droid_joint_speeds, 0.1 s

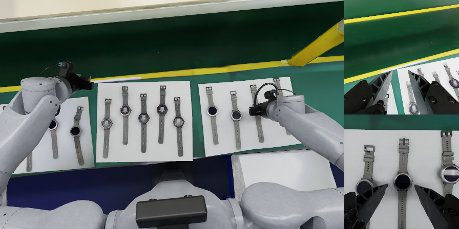R joints -59 -2 19 -107 104 36 -23, 295 -392 35, 19 1 -98, 0 -100 -1, 60. L joints 53 -14 -42 -110 -97 50 23, 455 284 182, 50 -16 -85, -27 -96 2, 37. Camera 159 -9 990, 16 -2 -99, -10 -100 0

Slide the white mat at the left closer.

[0.07, 0.26, 0.07, -0.12, 0.03, 0.11, 0.12, 0.27, -0.22, -0.72, 0.04, 0.59, -0.69, 0.50, 0.48, 1.00]
